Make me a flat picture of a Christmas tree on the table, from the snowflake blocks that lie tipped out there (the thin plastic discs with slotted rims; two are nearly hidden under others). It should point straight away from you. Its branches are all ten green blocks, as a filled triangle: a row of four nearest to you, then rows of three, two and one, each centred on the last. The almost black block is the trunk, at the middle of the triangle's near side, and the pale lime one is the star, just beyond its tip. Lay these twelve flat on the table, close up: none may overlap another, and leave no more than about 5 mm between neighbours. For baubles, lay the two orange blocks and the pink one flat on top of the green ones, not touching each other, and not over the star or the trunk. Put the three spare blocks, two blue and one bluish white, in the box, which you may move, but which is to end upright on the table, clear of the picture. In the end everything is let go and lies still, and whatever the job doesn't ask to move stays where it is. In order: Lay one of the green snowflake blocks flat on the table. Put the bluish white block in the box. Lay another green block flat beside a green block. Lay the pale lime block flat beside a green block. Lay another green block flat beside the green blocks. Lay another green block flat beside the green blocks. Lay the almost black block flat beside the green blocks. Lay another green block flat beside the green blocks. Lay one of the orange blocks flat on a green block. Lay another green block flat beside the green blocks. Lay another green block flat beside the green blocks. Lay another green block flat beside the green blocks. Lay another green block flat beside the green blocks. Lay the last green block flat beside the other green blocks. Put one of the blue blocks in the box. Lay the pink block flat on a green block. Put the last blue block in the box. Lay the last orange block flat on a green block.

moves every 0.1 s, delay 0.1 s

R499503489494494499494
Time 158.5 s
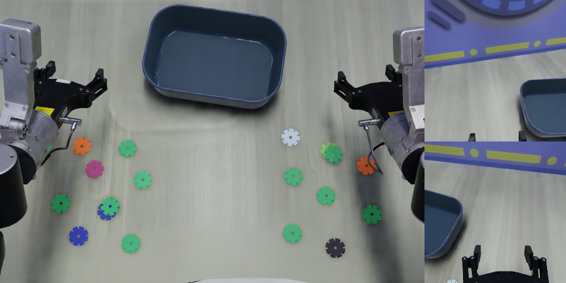C573 R566684335490558581599497514070e594672211 L452679334513557581599501484070e420670212

R497505478488488498494
R501502476487487496490
R501502477488487495493
R504504476488487492490
R503505475488486492493
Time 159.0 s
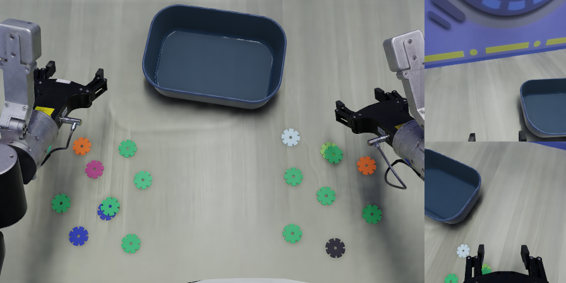C573 R563688322476576560593500537056e613659215 L452679334513557581599501484070e420670212

R503505476488486491490e546443520
R503505476488487491493e537443523
R504504477489487491493
R502504477489486491500
R501504477489486491500e515449527
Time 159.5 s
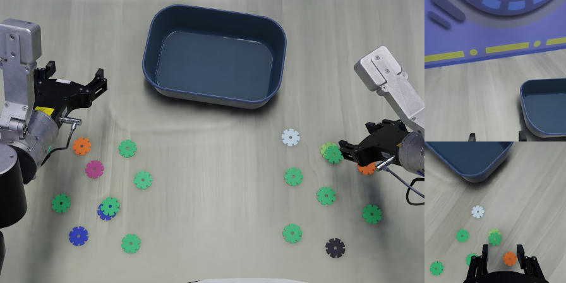C573 R562692307475590534580500560044e630634226 L452679334513557581599501484070e420670212

R504501479490487490500
R505499483492488489500
R502498482492487489500
R502499480492486489500e495452533
R503498481492486488500e493454533
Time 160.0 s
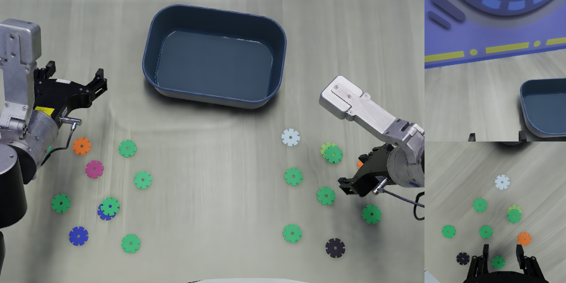C573 R561695295483598514566501575044e632615238 L452679334513557581599501484070e420670212

R504498483493488489500e490457531
R505496492497492491500e492467521
R504495498499494494500e493479514
R500498496499495496500
R499500494498496496500
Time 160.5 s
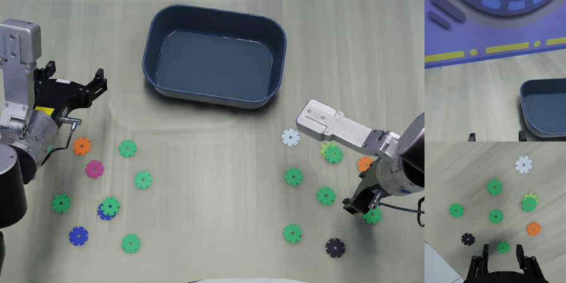C573 R562695289494600505556500583044e629602248 L452679334513557581599501484070e420670212

R499501492497496496500
R500500494498495496500
R500500494498495497500
R500500494499496497500
R500500497
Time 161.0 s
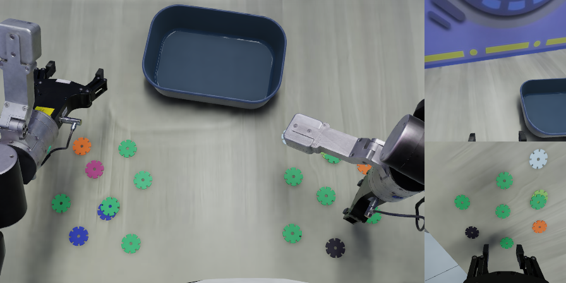C573 R562695286499600500550500587044e627598252 L452679334513557581599501484070e420670212

Re497492504
Re498493502
hold
hold
hold
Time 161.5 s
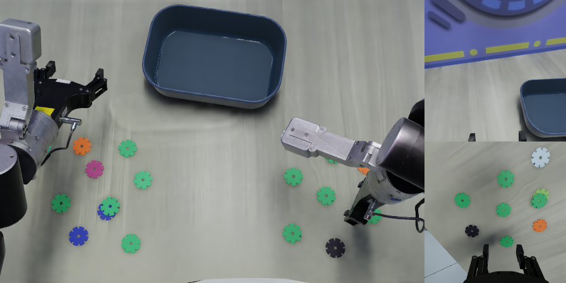C573 R562695285500600500549499587044e626597253 L452679334513557581599501484070e420670212

hold
R507509498
R515519497
R519524494
R517521494
R515518495
R512515496
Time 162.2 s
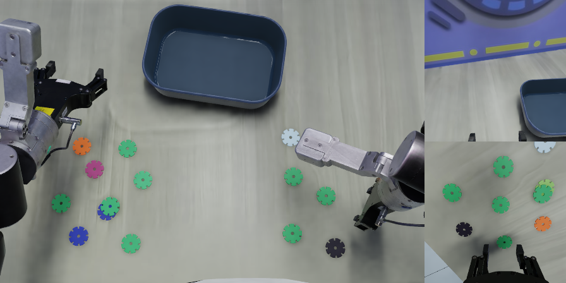C573 R569705284500600501548499587044e628599250 L452679334513557581599501484070e420670212

R508510497
R507508497
R507508498
R507508498e504509494
R506507498e504510494
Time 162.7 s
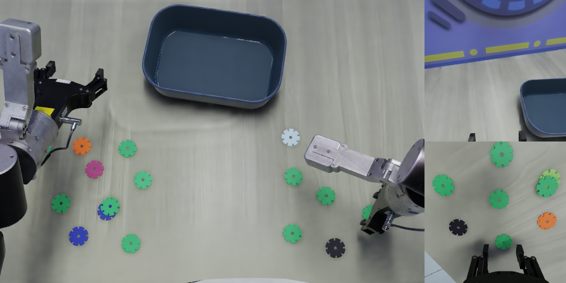C573 R572709284500600501548499588044e629601248 L452679334513557581599501484070e420670212

R506507497
R506506498
R505506499
R504504499
R502502499
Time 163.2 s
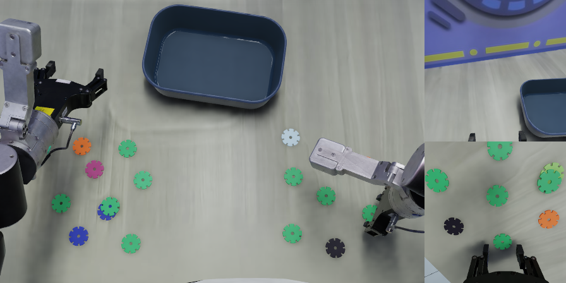C573 R574711283500600501549499587044e630603246 L452679334513557581599501484070e420670212

hold
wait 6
R501505500
R501509500
R501509500
R500506499
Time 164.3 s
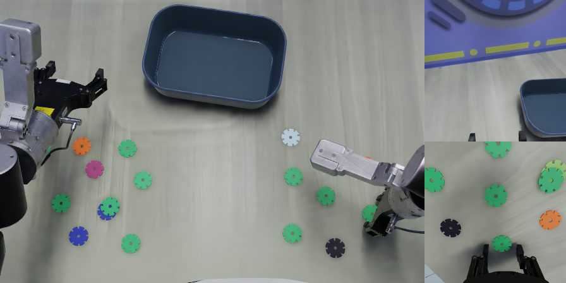C573 R575714283500600501549499587044e630604247 L452679334513557581599501484070e420670212

R500506499
R500506500e500508500
R500505500e501508499
R500505499
R500504499
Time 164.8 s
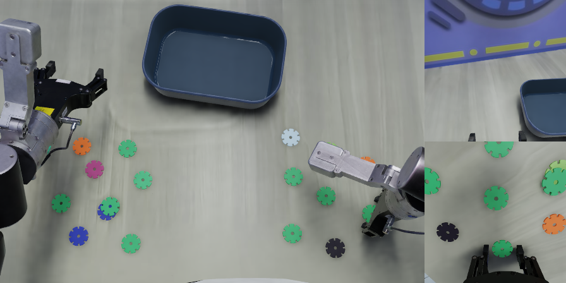C573 R575716283500600500549500587044e629605248 L452679334513557581599501484070e420670212

R500502501
R500502501
R500502501
R500502501
R500502501
R500502501
R500502501
R500502501
R500502501
R500502501
R500502501
R500502501
R500502501
R500502501
R500502501500500500480
R500502501500500500480
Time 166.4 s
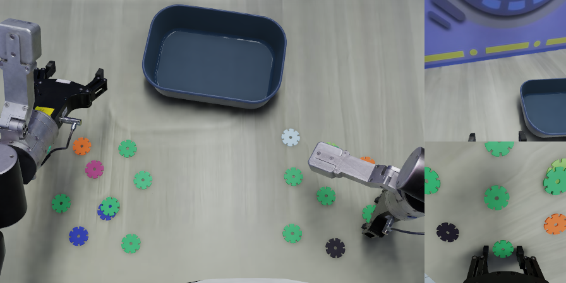C573 R574716283500600500549500587037e629606248 L452679334513557581599501484070e420670212

R501500501500500500488
R501500500500500500493
R500500500500500500493
R500500500500500500493
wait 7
R493491501
R486483503
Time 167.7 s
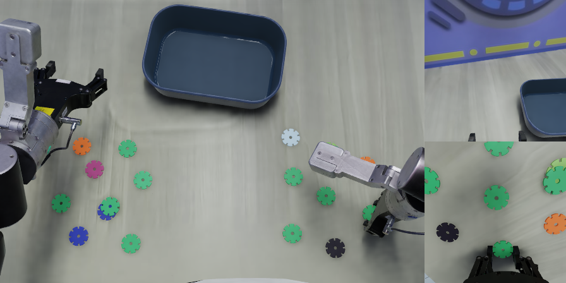C573 R574716282500600499550501587031e629606249 L452679334513557581599501484070e420670212

R476483508
R470487509
R466494507
R464498507
R467500507e474493535
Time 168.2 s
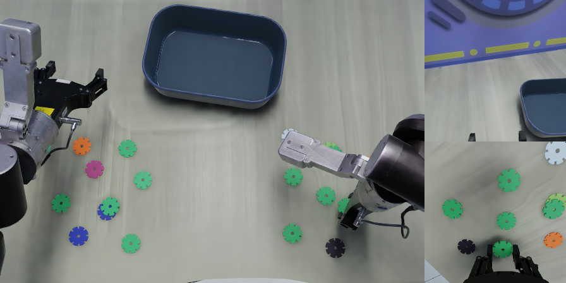C573 R559710285500600500550500586031e622606259 L452679334513557581599501484070e420670212

R467500507e470489535
R467499511
R467499510
R466499509
R464500509e464491526
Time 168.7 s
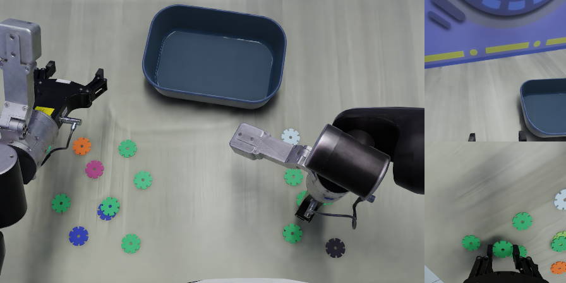C573 R542710288500600500550500587031e608604274 L452679334513557581599501484070e420670212

R465500508e463489524
R468499510
R466499510
R465499509
R467501508
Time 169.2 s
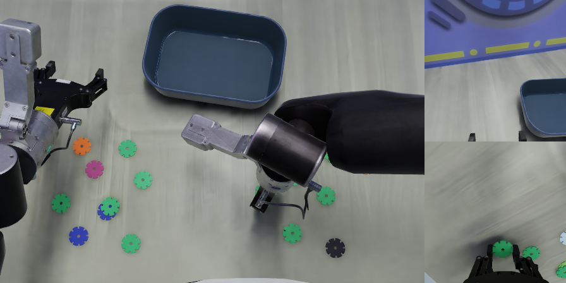C573 R525710292500600500550500587031e592602283 L452679334513557581599501484070e420670212

R471502507e468497511
R475502505e472496508
R481501506
R486501505
R490504503
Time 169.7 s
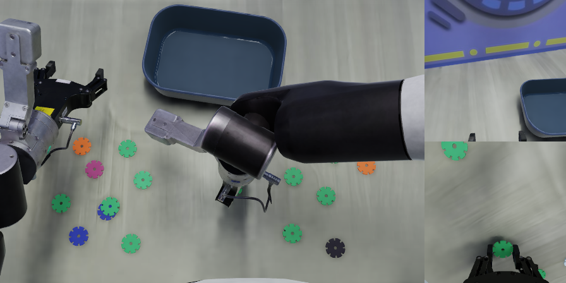C573 R514711294500600500549500587031e580602287 L452679334513557581599501484070e420670212

R493507502
R494507502
R495506501e490499502
R496504501e491496501
R498504503
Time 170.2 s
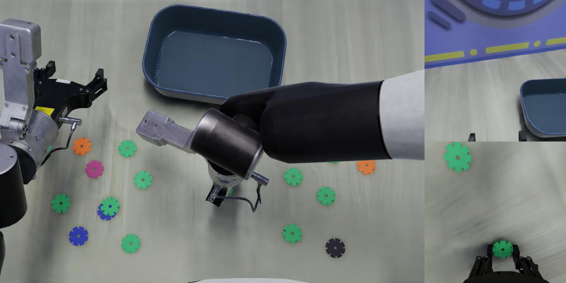C573 R511714294500600500549501587031e576603288 L452679334513557581599501484070e420670212

R498505503
R499506501
R500504500
hold
hold
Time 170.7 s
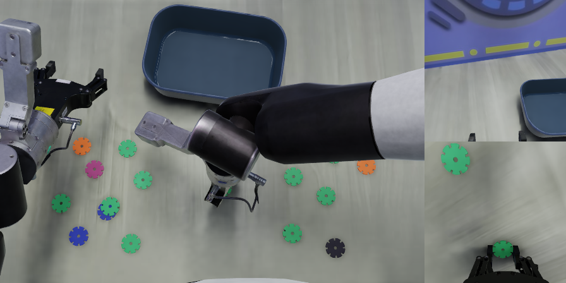C573 R510716294500600500549500587031e575604288 L452679334513557581599501484070e420670212

hold
R500501501500500500514
R500500501500500500512
R500500500500500500508
hold
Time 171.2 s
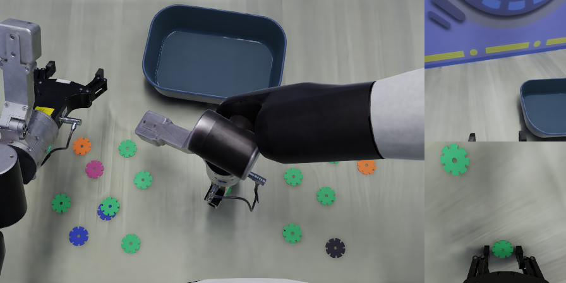C573 R510716295500600500549500587042e575603288 L452679334513557581599501484070e420670212

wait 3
R505492504
R511483508
R520482517
R524486522
R528492523
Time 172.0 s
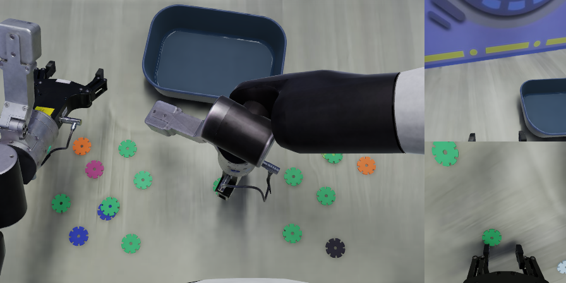C573 R517711299500600499549501587042e581600287 L452679334513557581599501484070e420670212

R530496524e516489494
R531498523e513489494
R529499524
R526500520
R522500516
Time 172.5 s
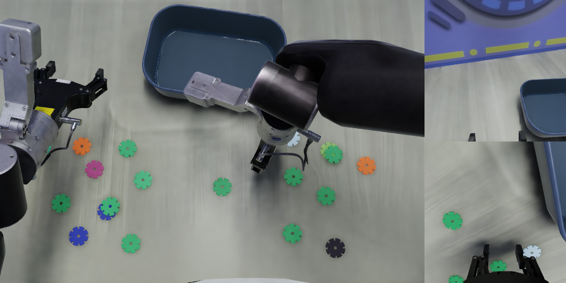C573 R531711310499600500549501587042e588597284 L452679334513557581599501484070e420670212

R518500513
R514500511
R511501509
R508501508
R507502506
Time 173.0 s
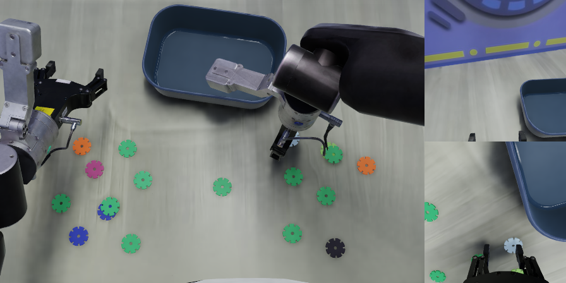C573 R537711315500600500549500587042e591597283 L452679334513557581599501484070e420670212

R507502506
R507502505
R506502505
R505502504
R503502502
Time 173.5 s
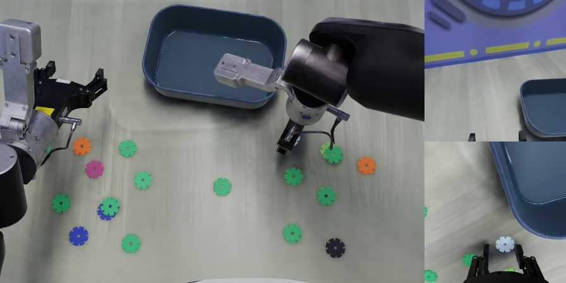C573 R540712317500600500549500587042e592597283 L452679334513557581599501484070e420670212

R502501501
hold
hold
R502505501
R502510502
R502510500
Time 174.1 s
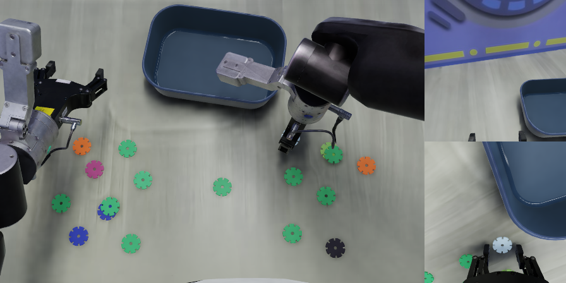C573 R541714318500600500549500587042e592598283 L452679334513557581599501484070e420670212

R500507499
R500505499
R500504500
R500502500500500499482
R500501500500500499482e502505499
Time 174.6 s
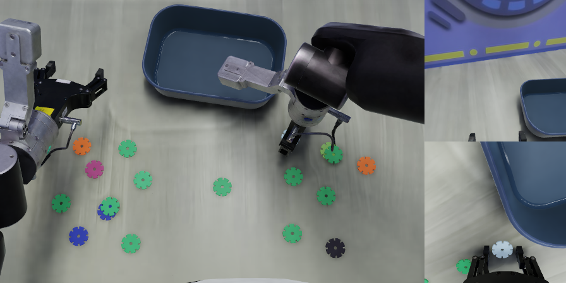C573 R541716317500600500550500587037e591600283 L452679334513557581599501484070e420670212

R501501501500500500488e503505499
R500501500500500501493
R500501500501500500493
R500501500501500500494
R494480509500500500504
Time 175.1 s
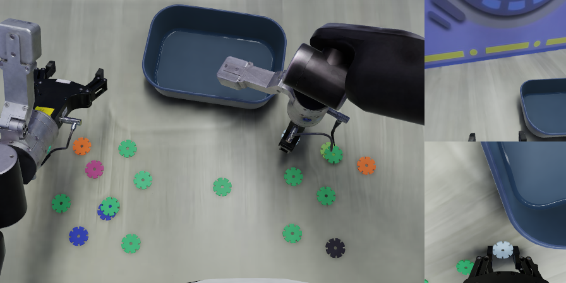C573 R541716318500600500550500587031e591600283 L452679334513557581599501484070e420670212

R489459519
R489466519
R496486510
R500498500
hold
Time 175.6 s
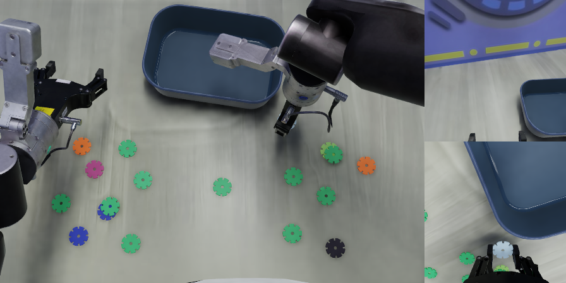C573 R538707322500600500550500587031e589594283 L452679334513557581599501484070e420670212

R498479504
R495459507
R487466522
R482485530
R481495529e467497510
R481501527e465502510
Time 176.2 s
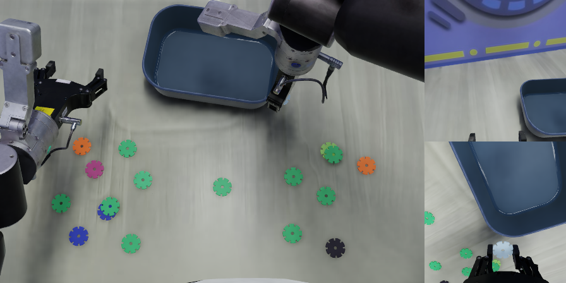C573 R532695331499600499550501587031e582591285 L452679334513557581599501484070e420670212

R482503530
R482506528
R487517519
R492524512
R495525506
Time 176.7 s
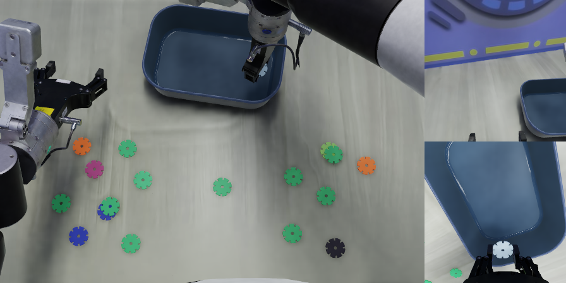C573 R525700344500600501550499587031e568596288 L452679334513557581599501484070e420670212

R495520505e493524503
R496514503e497519502
R495513500
R498511501
R498510500500500500490
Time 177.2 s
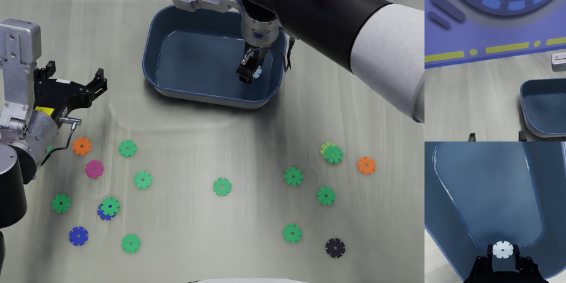C573 R523707346500600501550500587031e564604289 L452679334513557581599501484070e420670212

R499509500
R499507500500500500504
R499507500
R499507501
R499507501e500512500
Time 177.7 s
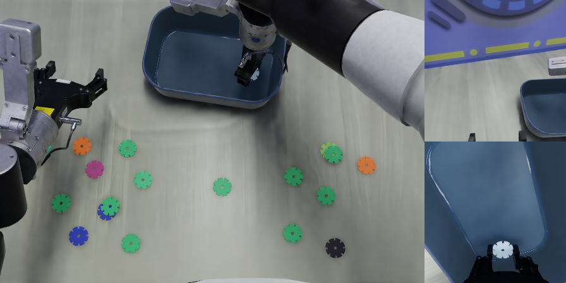C573 R523711346500600501550499587031e563607289 L452679334513557581599501484070e420670212

R500505500e501510500
R498503497498501501490
hold
R500501500500500500504
hold
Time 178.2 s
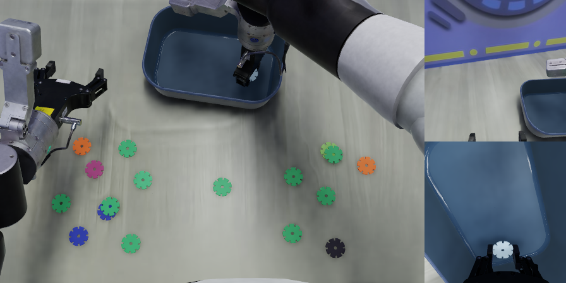C573 R522711347500600500550500587031e562609289 L452679334513557581599501484070e420670212

hold
R500501499500500500490
hold
R500500500500500500504
hold
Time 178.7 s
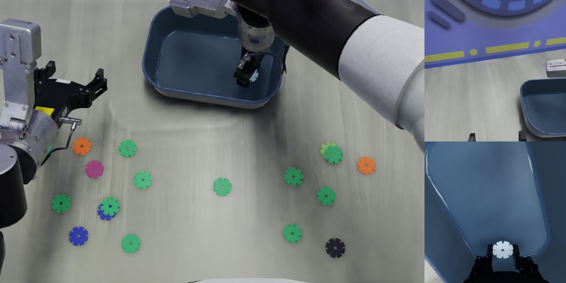C573 R523712346500600500549500587031e563609289 L452679334513557581599501484070e420670212

hold
R500500500500500500514
R500500500500500500509
R500500500500500500505
hold
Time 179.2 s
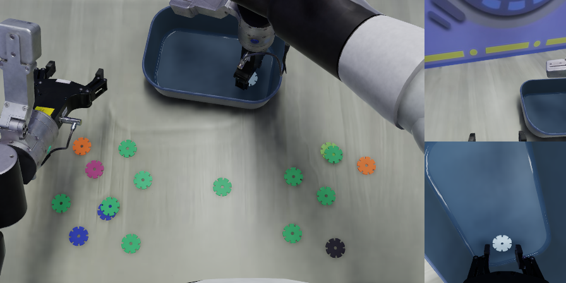C573 R523712346500600500549500587040e563608289 L452679334513557581599501484070e420670212

hold
hold
R503486497500496500500
R506472494500492500500
R514459491501490500500
R519455486501490500500
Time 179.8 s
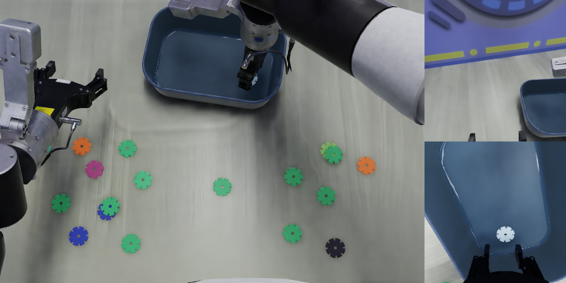C573 R525703343500600499541500591040e569602288 L452679334513557581599501484070e420670212

R524470481501492500500
R526486478501493500500
R527495476500493500500
R526498477500493500500e535493488
R526502476500494500500e535497487
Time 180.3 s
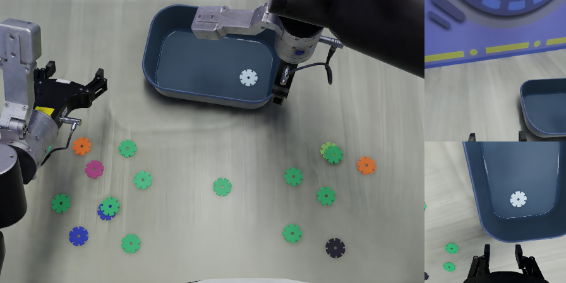C573 R537696332501600501527499596040e585590284 L452679334513557581599501484070e420670212

R523503474499495501500
R523509476500494501500
R523515478500493500500
R522517477500494500500
R520517480500494500500e525513489
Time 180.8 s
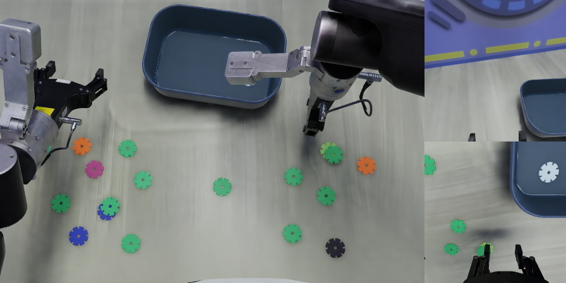C573 R549702320500600501516499599040e598591278 L452679334513557581599501484070e420670212

R519516482499495500500e524516489
R513515481499497501500
R510512485499497501500
R509510489499497500500
R508508491e511511494
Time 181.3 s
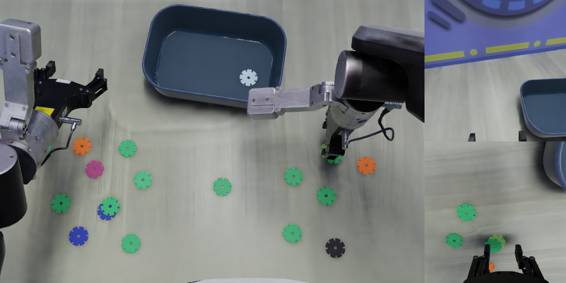C573 R556708313500600500508499600040e607595274 L452679334513557581599501484070e420670212

R506506492e512513493
R504506492
R503505493
R504505495
R505505494
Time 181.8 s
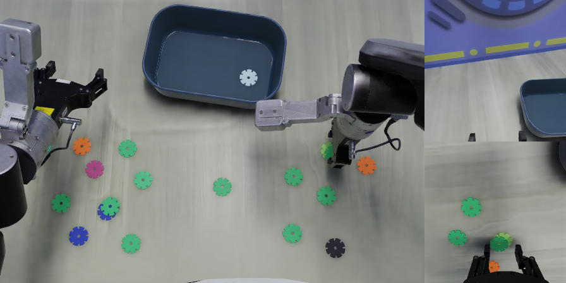C573 R558710311500600501508499600040e610599272 L452679334513557581599501484070e420670212

R504505494e507508495
R502503496e506508496
R500501497
hold
hold
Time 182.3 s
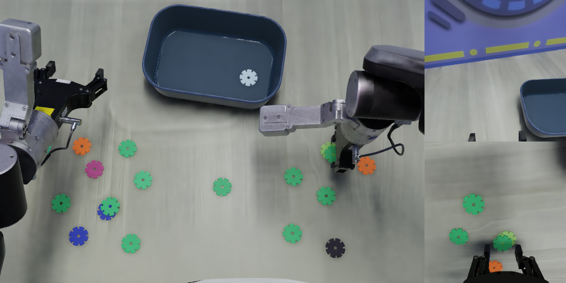C573 R559712309500600500508500600040e612601271 L452679334513557581599501484070e420670212

hold
R500505500
R500510500
R500510500
R499507500
R499505501
R499504501
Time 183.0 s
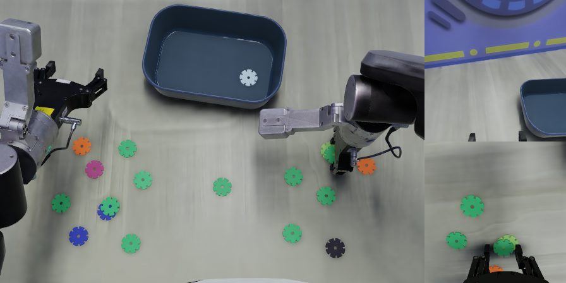C573 R560715309501600500508500600040e611603271 L452679334513557581599501484070e420670212

R499502501500500500484e502506499
R499501500500500500484e502505498
R500501499500501501490
R501501499500500500494
R500501499500500500494
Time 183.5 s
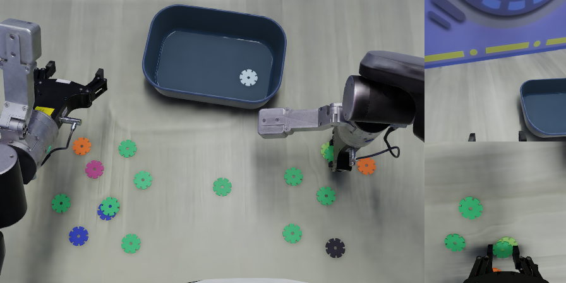C573 R559716310500600501508499600031e612603271 L452679334513557581599501484070e420670212

R500501499500500500494
R500484499500500500504
R500467499
R500473504
R501489505
R501498502
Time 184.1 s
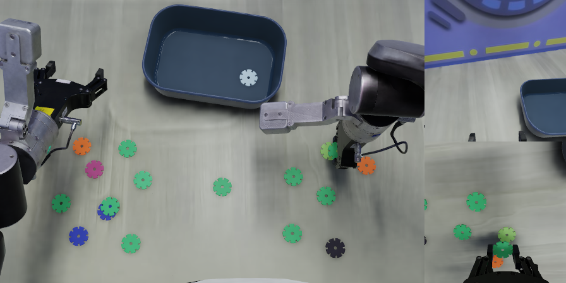C573 R559708309500600500508500600031e613600270 L452679334513557581599501484070e420670212

hold
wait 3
R486500495500503500500
R472501489500506500500
R464502484499505501500
R464503484499505501500
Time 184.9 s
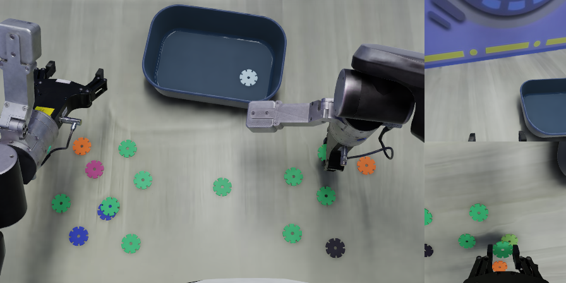C573 R551707306501600501516499599031e610603272 L452679334513557581599501484070e420670212

R464504484499505501500
R463504482499505501500e484518512
R463504482499505501500e478506516
R464502484500505500490
R467502486500505499490
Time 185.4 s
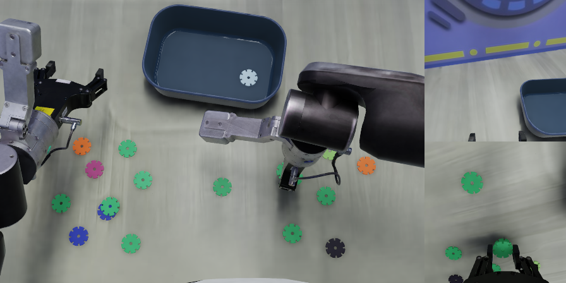C573 R534708299500600501528499596031e602610278 L452679334513557581599501484070e420670212

R465502486500505500504e474504514
R465502486500505500500
R466503486500505500500
R467504487500505501500
R471504488500504500500e466485512
